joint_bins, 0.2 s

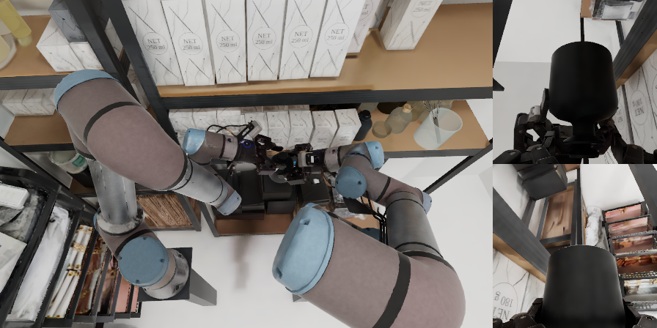R joints 57 -116 154 -109 -38 -114, 321 -100 51, 25 78 -58, -95 31 0, 83. L joints 41 -71 141 -219 -124 20, 321 -96 104, 3 -91 -42, 100 4 0, 64. Camera -147 26 876, 50 0 -86, -4 -100 -2

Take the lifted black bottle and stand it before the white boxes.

128 128 128 128 128 128 175 128 128 128 128 128 128 73
